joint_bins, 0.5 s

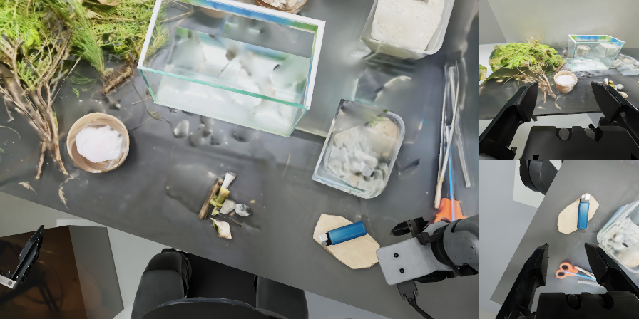R joints -57 -121 82 -20 18 -25 57, 120 -272 121, -12 19 -97, 95 32 -6, 54. L joints 17 19 76 -39 -23 47 -81, 160 281 178, 89 -37 -26, -37 -93 6, 80. Camera 146 5 850, 15 -4 -99, 1 -100 5

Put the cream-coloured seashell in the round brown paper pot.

128 128 128 128 128 127 128 175 115 131 103 131 133 122 128 255
